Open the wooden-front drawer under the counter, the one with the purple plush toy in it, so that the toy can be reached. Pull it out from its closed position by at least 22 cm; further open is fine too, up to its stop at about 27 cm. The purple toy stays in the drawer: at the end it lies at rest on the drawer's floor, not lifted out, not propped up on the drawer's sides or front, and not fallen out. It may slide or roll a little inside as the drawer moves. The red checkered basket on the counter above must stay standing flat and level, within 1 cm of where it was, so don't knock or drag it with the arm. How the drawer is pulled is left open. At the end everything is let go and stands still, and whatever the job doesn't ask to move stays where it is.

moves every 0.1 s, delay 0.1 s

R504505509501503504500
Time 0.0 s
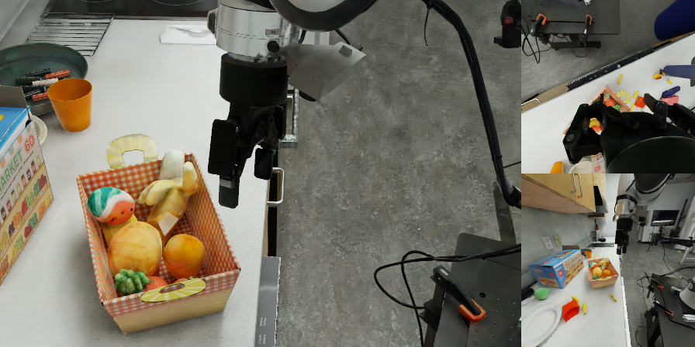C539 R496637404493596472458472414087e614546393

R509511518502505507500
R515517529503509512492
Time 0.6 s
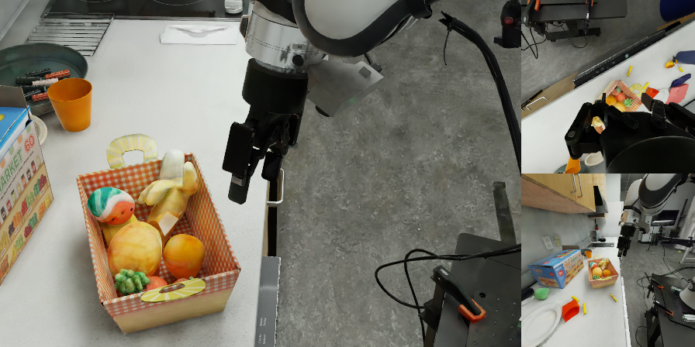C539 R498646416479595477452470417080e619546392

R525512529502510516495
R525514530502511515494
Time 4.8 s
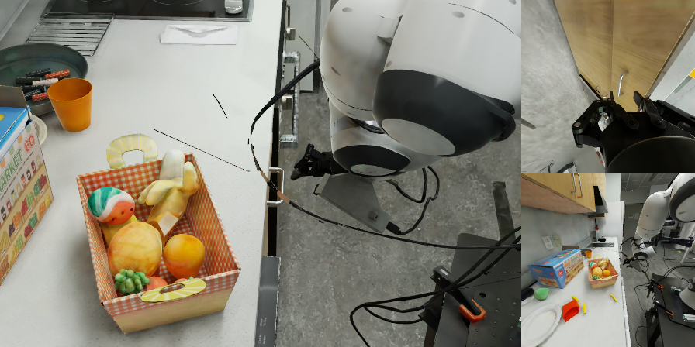C539 R519709498448570548422438505050e545578391

R498498506
R498497505
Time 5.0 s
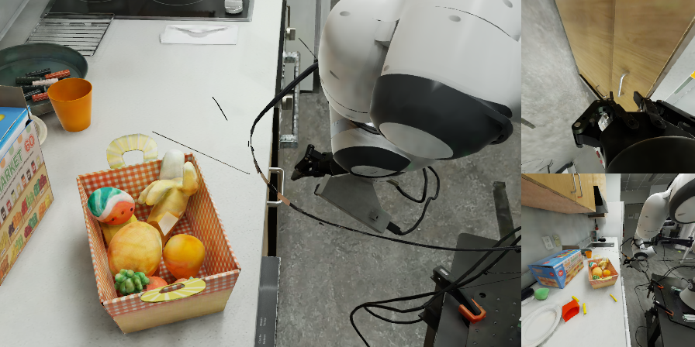C539 R519710498448570548421438504050e544578391

R498498504
R500498504
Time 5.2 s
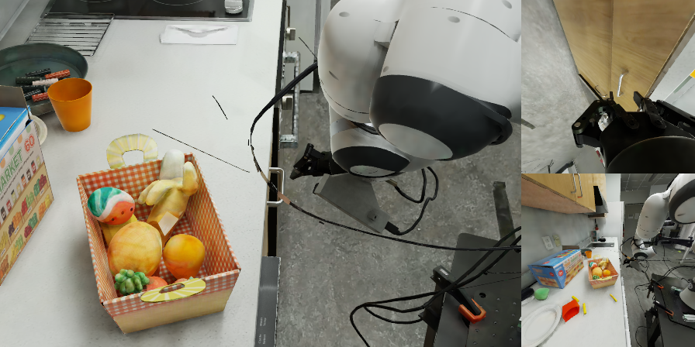C539 R519709498447569549422438505050e544579391

R500499503
R501499502
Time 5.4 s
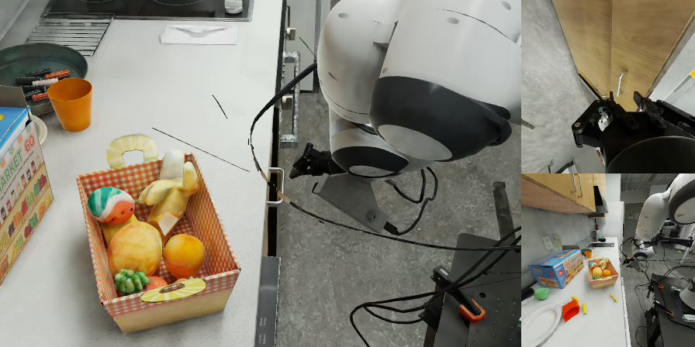C539 R519709499447569549422437505050e544579391

hold
hold
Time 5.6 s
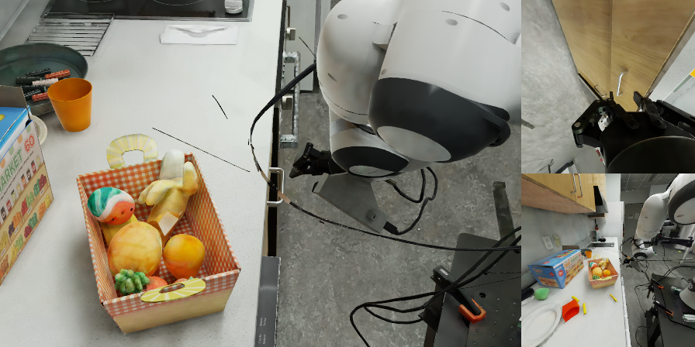C539 R519709499447569550422437504050e544579391

hold
hold
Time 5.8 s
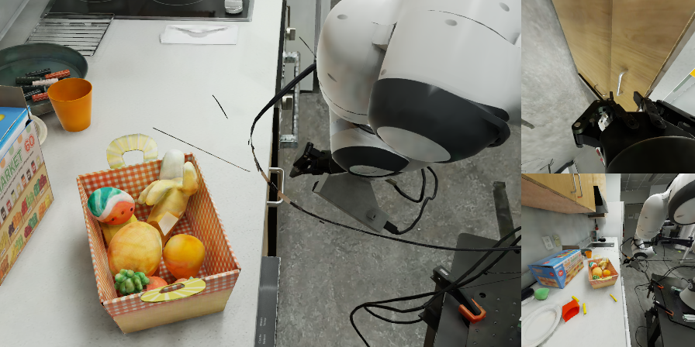C539 R519709499447569550422437504050e544579391

hold
R493510504500500500481
R487519507500500500481
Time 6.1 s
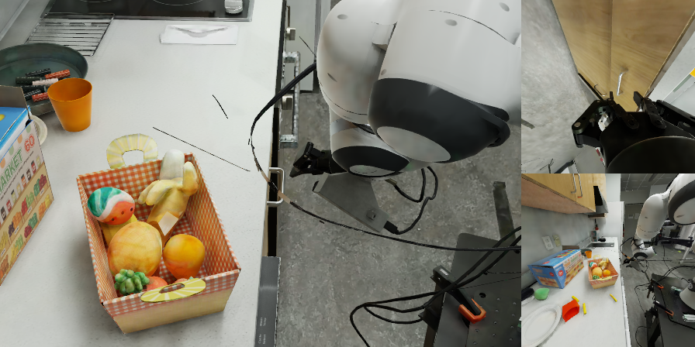C539 R519709499447569550422437504050e544579391

R485524509500500499482
R485528510
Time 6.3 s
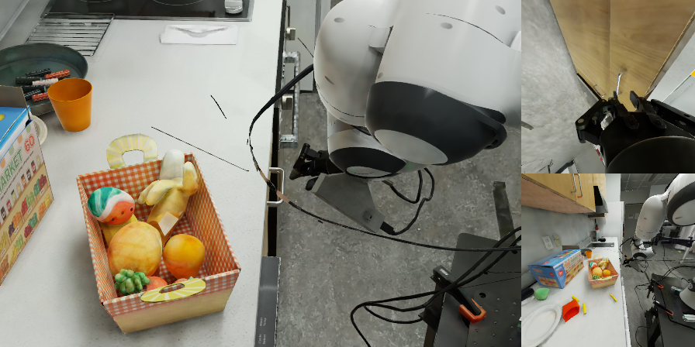C539 R517710500446568550423436504033e543581392

R487526511e481532503
R489523510e483530501
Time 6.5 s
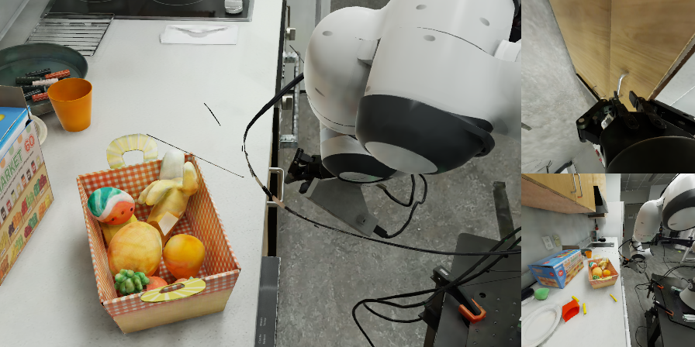C539 R515713501447568550422437503031e540584392

R491519508
R492517506
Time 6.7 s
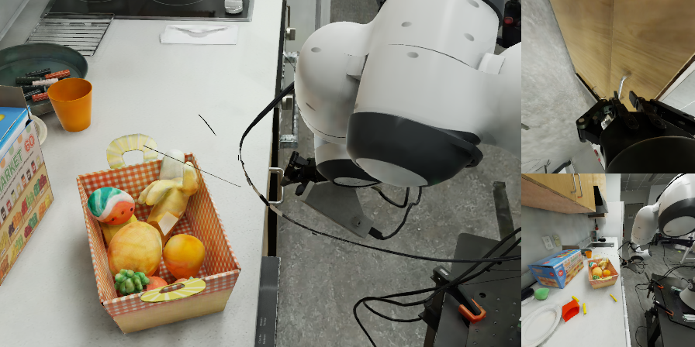C539 R513716503447568550422438502031e538588393

R494514504
R494512504498502501500
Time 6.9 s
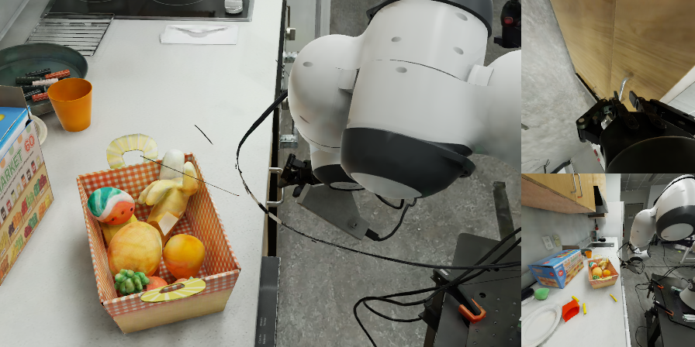C539 R512718504447568550422438502031e537591392

R495511504498502501500
R495511504498502501500
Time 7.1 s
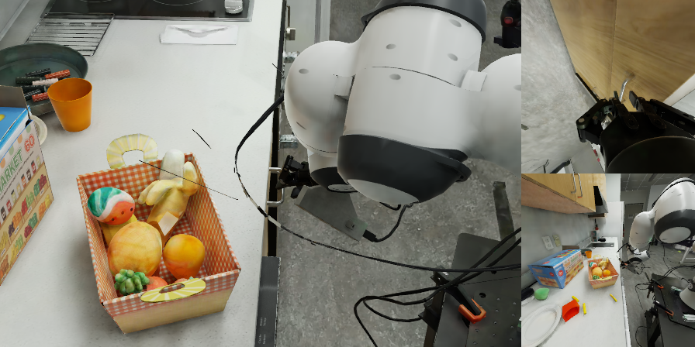C539 R511719505447568550421438502031e536592393

R495510503497502501500e494513500
R497509502497502501500e495511499
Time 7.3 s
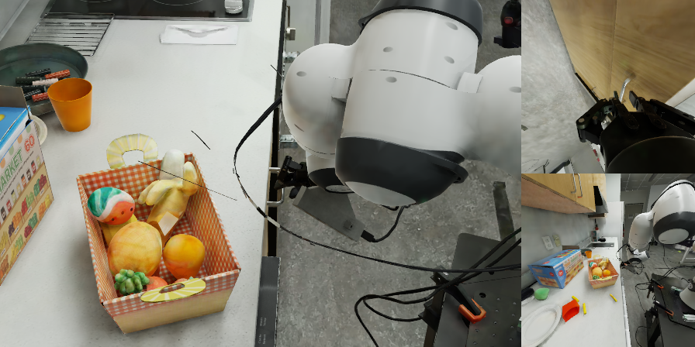C539 R510720505447568551422438502031e535593393

R498508500497502501500
R499506499
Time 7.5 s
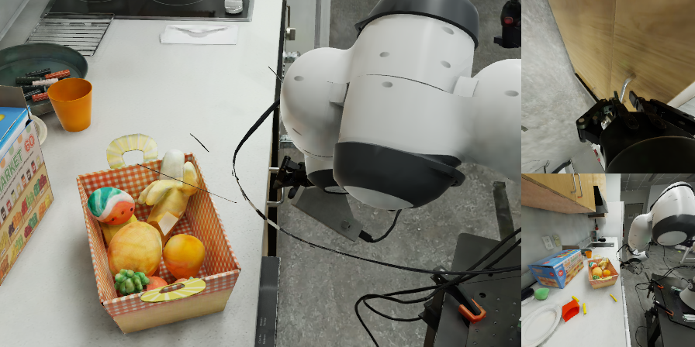C539 R510720506447568551422438502031e535595393

R499505498
R499504497
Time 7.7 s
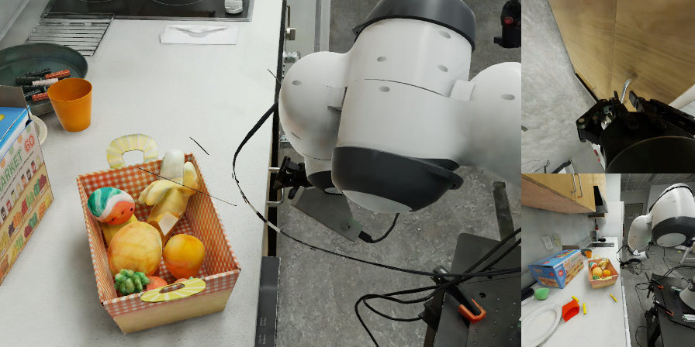C539 R510721506447568551422438502031e534595393

R499503497
R499503497
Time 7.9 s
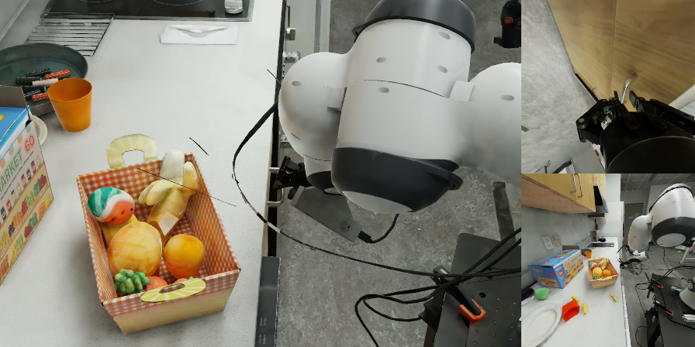C539 R510721506447568551422437503031e534596393

R499503497
R500503498
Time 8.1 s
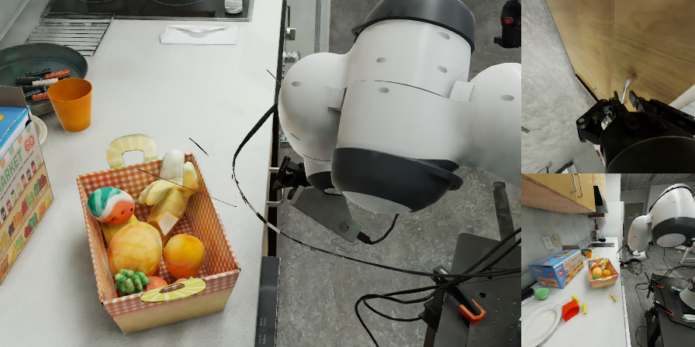C539 R510721506447568550423437504031e534596393

R500502498
hold
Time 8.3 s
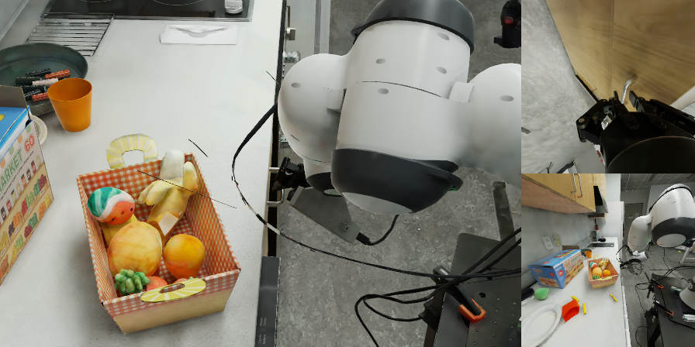C539 R510721506447568550423437505031e534596393

hold
hold
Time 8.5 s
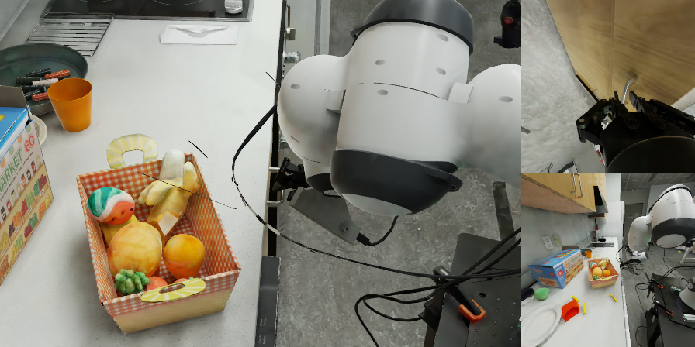C539 R510722506447569550423437505031e534596393

hold
hold
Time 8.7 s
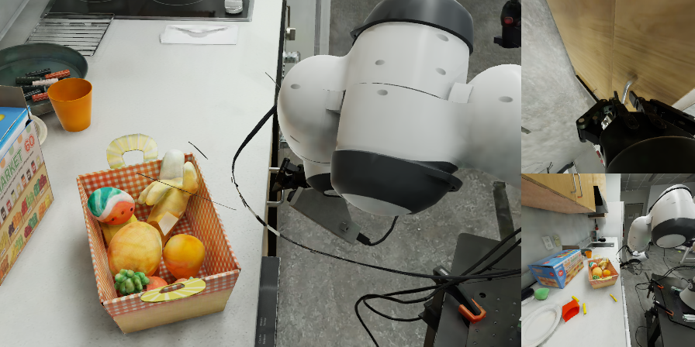C539 R510722506447569550422437505031e534596393

hold
R500499500500500500469
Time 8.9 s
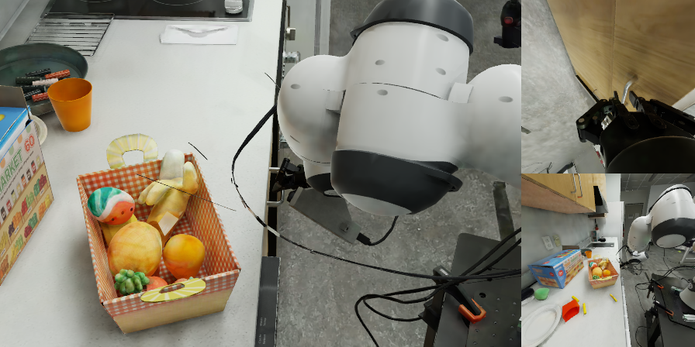C539 R510722506447569550422437505031e534596393

R500499500500500500469
R500499500500500500470
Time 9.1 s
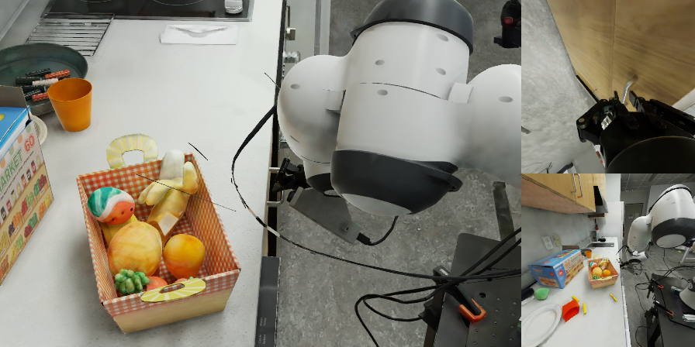C539 R510722506447569550422437505023e534596393

R500499500500500500485
R502498499500500500492
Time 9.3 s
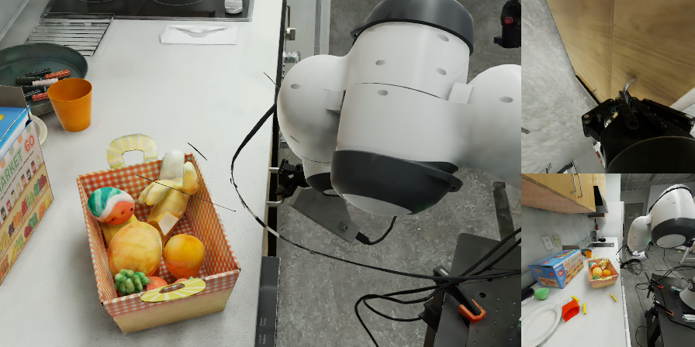C539 R509722506447569550422437504008e534596393

R502498499500500500492
R502498499500500500492
R502498499
R502498499
R502498499
R502498499
R512498498500500499492
R522498497
R536498495500500497492
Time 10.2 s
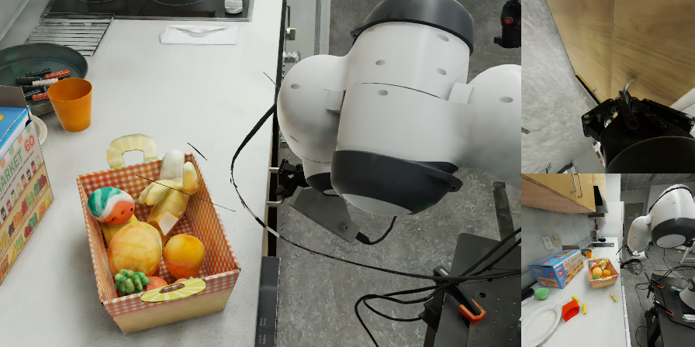C539 R509722506447569549422437504008e534596393

R550498494500501496492
R561498493500501496492
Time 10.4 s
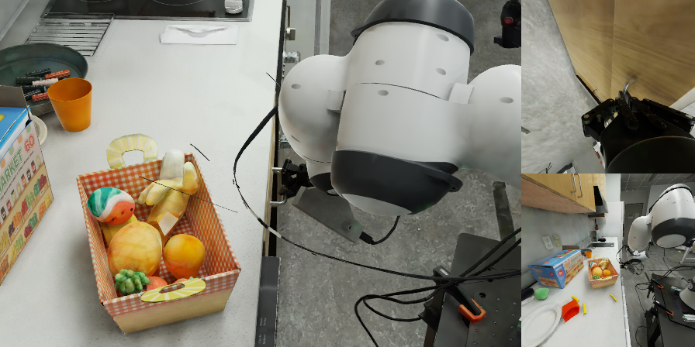C539 R512722506447569549422438504008e534596392

R553498494500501496492
R555498494501501496492
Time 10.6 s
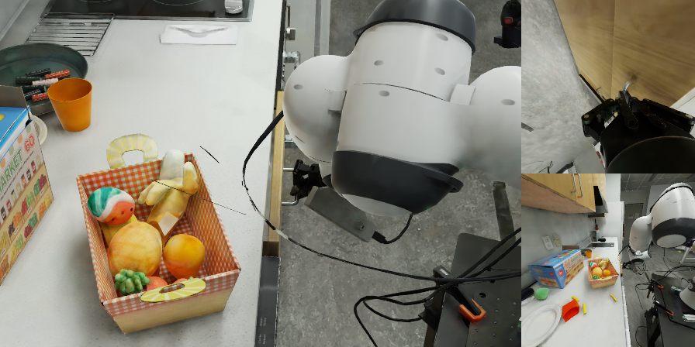C539 R518722505448570549421439505008e534596392

R556498494501500495492
R558498493501500495492
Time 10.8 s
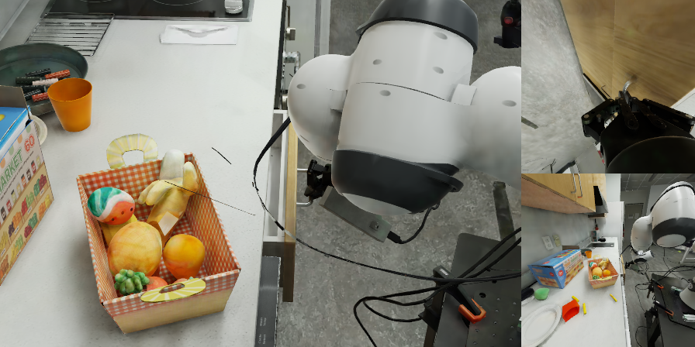C539 R524722505450571549420440506008e535595392

R548498495501500496492
R550497494501499496492
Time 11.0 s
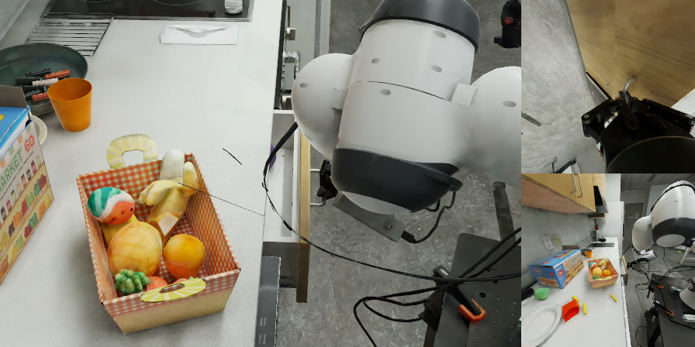C539 R530722504451572549419441506008e535595392

R552497494501499496492
R555497494501499496492
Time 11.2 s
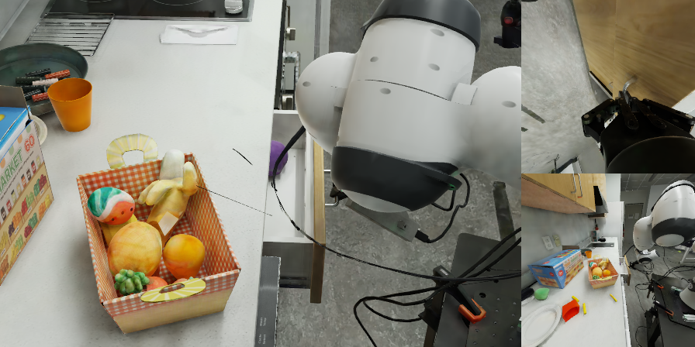C539 R536722504453573549418443506008e535595393

R546497495502499497492
R549497495502499497492
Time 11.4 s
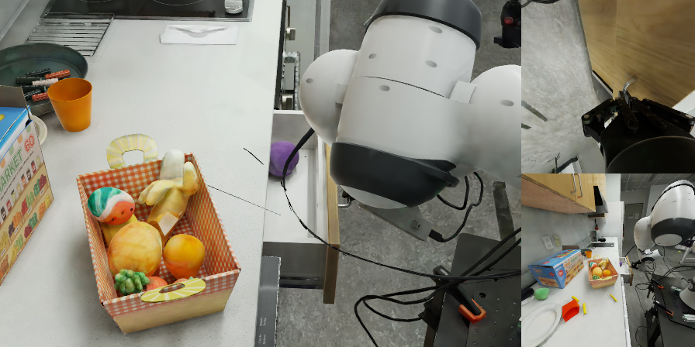C539 R542722504454574549417444506008e535595394

R551497495502499497492
R552497495501499497492e508488525
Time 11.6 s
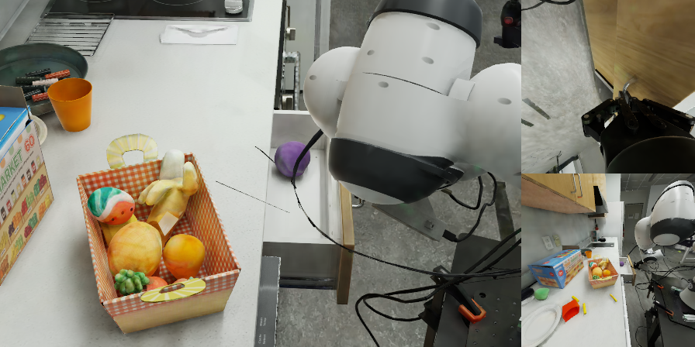C539 R548722503455575549417445506008e535594395

R546497495501499497492e508487523
R543497496502499497492
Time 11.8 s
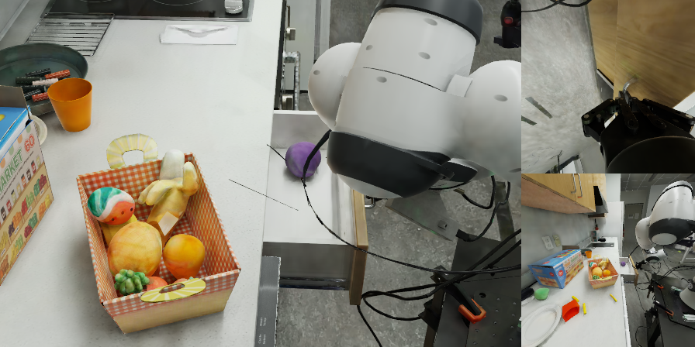C539 R554722503456575548416446506008e535594397

R538497496502499497492
R534497497502499498492
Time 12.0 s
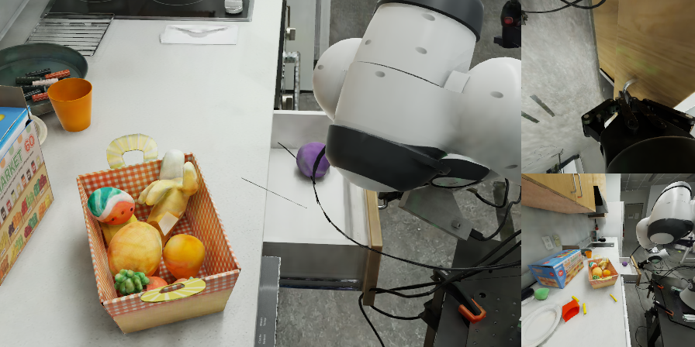C539 R559722503457576548415448507008e535594399

R530497497502499498492
R527497498e509488520
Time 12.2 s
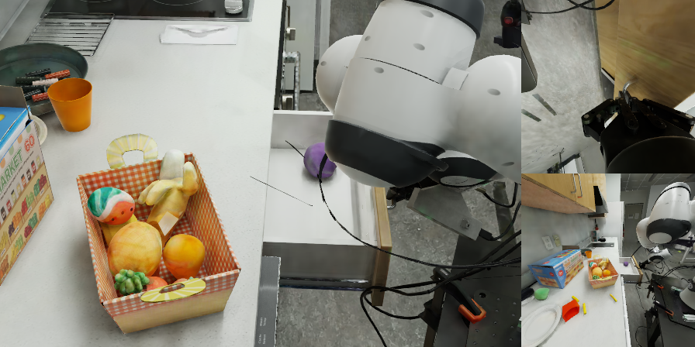C539 R562722502457576548415448507008e535594401

R524497498e509487519
R523497498
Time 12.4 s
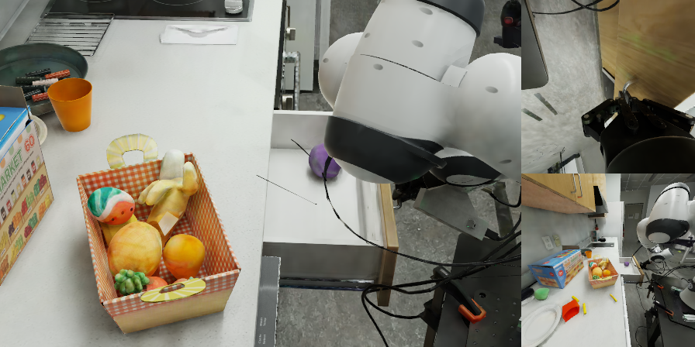C539 R565722502458577548414449507008e535594402

R521497498502499498492
R521497498
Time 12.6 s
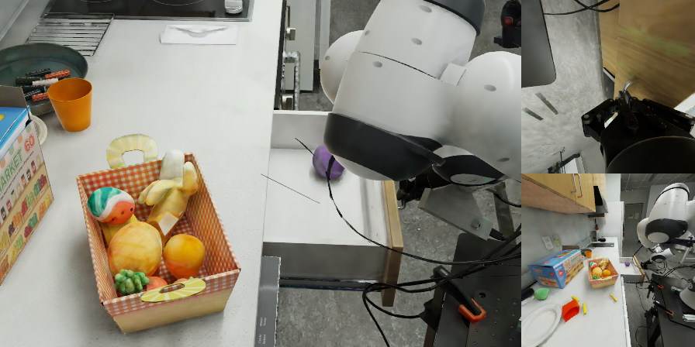C539 R567722502458577548414449507008e536594403

R520497498
R518497499
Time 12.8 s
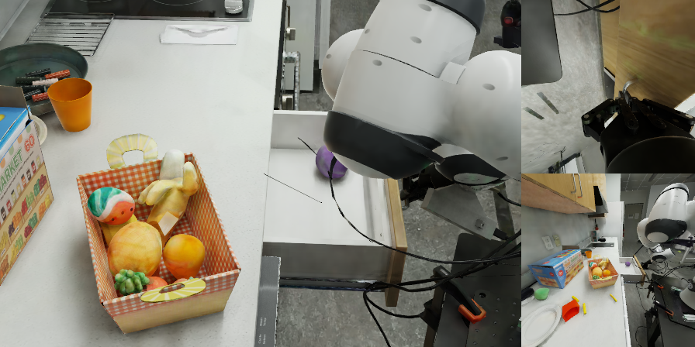C539 R568722502458577548414450507008e536594403

R515497499e511485517
R513497499e511485516
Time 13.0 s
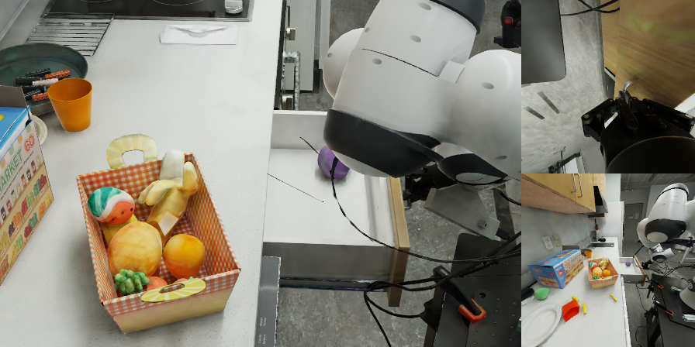C539 R569722502459577548414450507008e536594404

R512497499
R511497499
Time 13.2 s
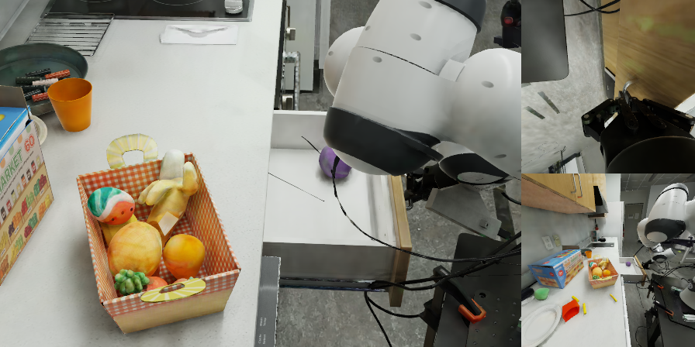C539 R570722502459577548414450507008e536594404

R510497499
R509497500
